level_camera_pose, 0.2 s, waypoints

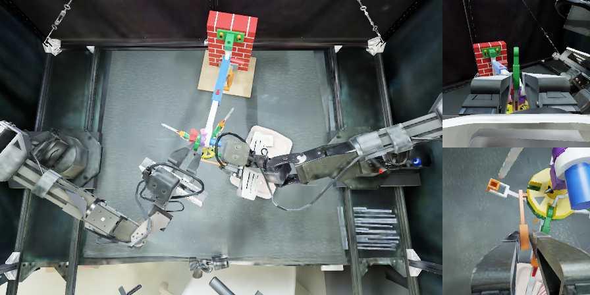R 13 661 114, -70 69 17, 23 0 97, 7. L -49 576 139, 50 13 86, 86 0 -50, 7. Camera 877, 1 97 23, 100 -1 0
R503665279430569517523500597007 L488644285550513586586500450007

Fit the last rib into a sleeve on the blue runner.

R503665279430569517523500597000 L487647283549512586587500451000
